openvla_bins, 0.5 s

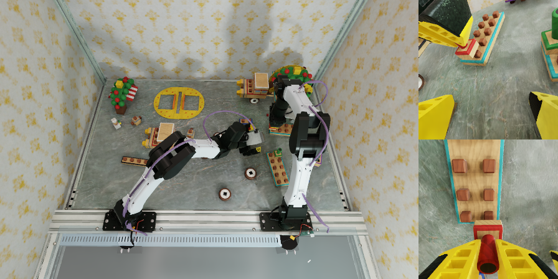R 296 -75 1059, 0 50 87, -11 86 -50, 15. L 211 -5 1046, 79 -13 59, 24 96 -11, 82. Camera 954, 1 -49 -87

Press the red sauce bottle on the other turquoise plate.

128 128 128 128 128 128 0 128 128 128 128 128 128 226
